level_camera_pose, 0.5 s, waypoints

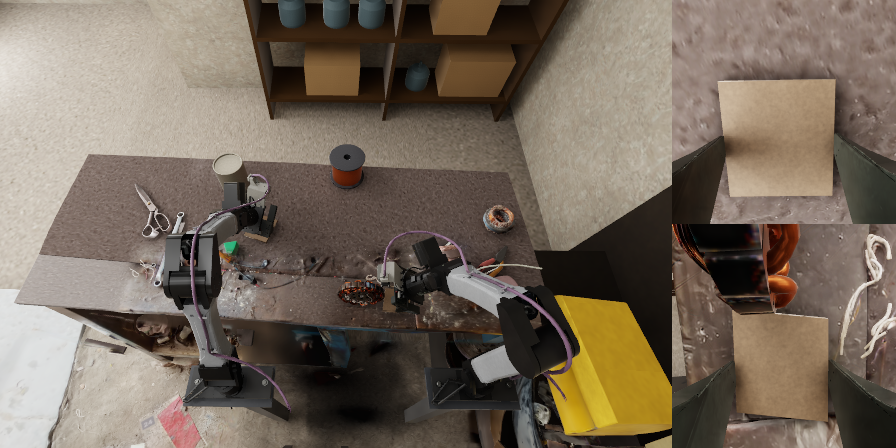R 163 969 364, -63 78 4, 9 2 100, 66. L -263 966 615, 22 78 59, 94 -1 -35, 80. Camera 995, -1 84 54, 100 2 0
R541742341437578504509502600066 L434741404522578559594499465080

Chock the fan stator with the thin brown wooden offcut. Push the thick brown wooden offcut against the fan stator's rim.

R540742341437578504509502600055 L437734399527578556590499457071
